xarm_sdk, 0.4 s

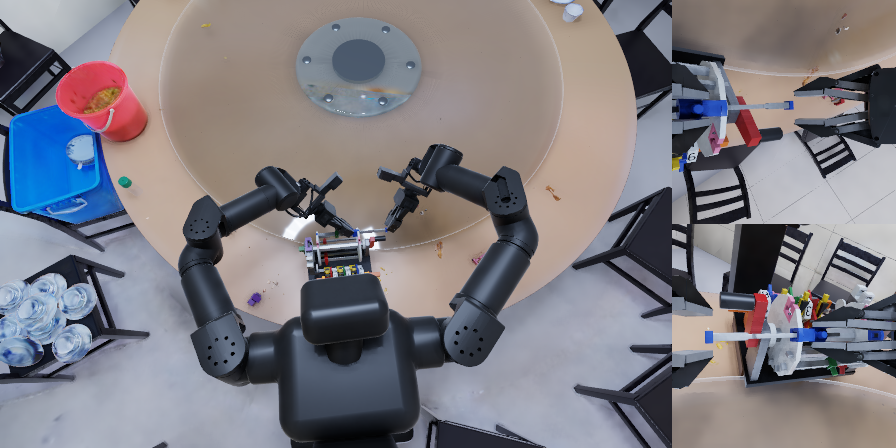R 365 -192 181, -61 50 -62, 72 1 -70, 30. L 361 -49 177, -50 -71 -50, -71 1 70, 18. Camera 10 4 1258, 33 -1 -94, -9 -100 -2
right.set_servo_cartesian([365.3, -191.8, 181.4, -131.4, -21.3, 68.3])
right.set_gripper_position(242)
left.set_servo_cartesian([361.5, -48.9, 177.0, 125.3, -30.5, -54.7])
left.set_gripper_position(143)

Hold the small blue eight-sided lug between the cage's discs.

right.set_servo_cartesian([361.5, -188.9, 176.1, -130.9, -22.1, 67.6])
right.set_gripper_position(207)
left.set_servo_cartesian([361.3, -48.8, 177.0, 125.3, -30.6, -54.8])
left.set_gripper_position(0)
